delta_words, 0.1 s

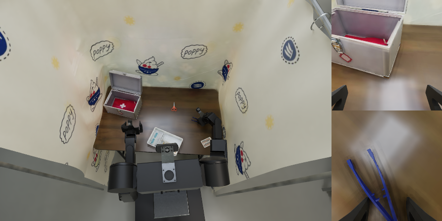R 275 1283 602, -24 93 29, 76 0 65, 44. L -245 1175 536, -6 38 92, 100 1 6, 99. Camera 1296, 0 88 48, 100 0 0

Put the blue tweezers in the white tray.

R right 1 down 3 near 2 tipaway 0 close 7 L right 2 down 1
